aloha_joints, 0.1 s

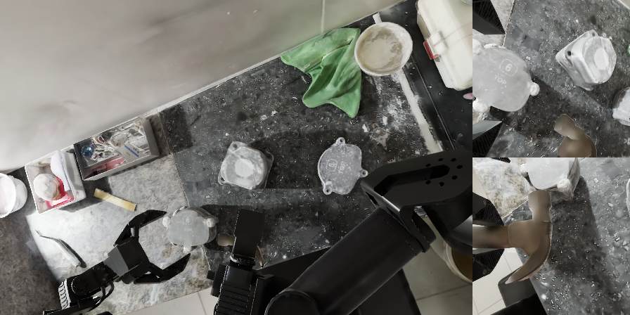R joints -46 -12 105 -121 -136 -52 -73, 138 134 115, -8 27 -96, -52 -83 -19, 28. L joints 29 27 12 -117 -23 10 -76, 258 236 88, 14 -57 -81, -97 -24 0, 103. Camera 284 -101 858, 12 20 -97, -32 -92 -23
[0.497, 0.472, 0.204, -2.040, -0.393, 0.172, -1.323, 1.00, -0.799, -0.215, 1.839, -2.121, -2.372, -0.914, -1.272, 0.27]

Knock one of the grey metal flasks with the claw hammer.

[0.501, 0.472, 0.204, -2.038, -0.393, 0.168, -1.319, 0.62, -0.799, -0.215, 1.839, -2.121, -2.372, -0.914, -1.272, 0.00]
